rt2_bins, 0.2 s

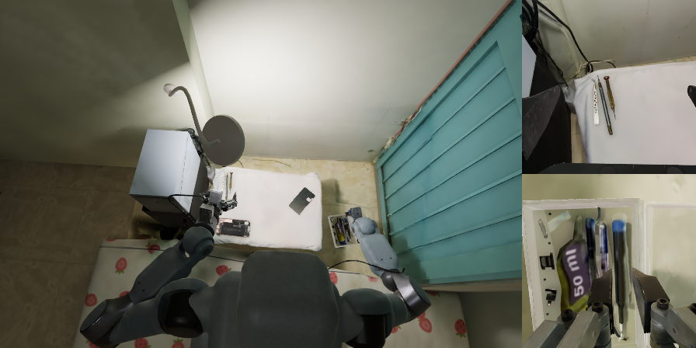R 412 -415 60, 26 -7 -96, 20 -97 13, 17. L 425 209 472, 82 -12 -56, -16 -99 -2, 101. Camera 35 45 1596, 38 1 -92, 6 -100 1

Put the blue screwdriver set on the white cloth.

0 127 126 111 132 128 127 213 128 128 128 128 128 128 0
